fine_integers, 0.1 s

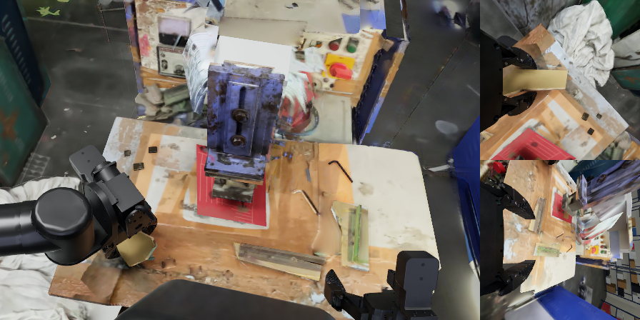R 365 -207 106, 76 20 -62, 21 -98 -6, 101. L 386 232 34, 15 10 -98, 76 -65 5, 61. Camera 3 1 855, 61 4 -79, 15 -99 6
36529,-20741,10582,-26941,-2475,-12953,10132,38586,23179,3406,-28094,-13080,-2802,6066

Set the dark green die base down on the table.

36680,-18417,12109,-26087,-2556,-12455,9065,38562,22673,5598,-28640,-13147,-3312,2020
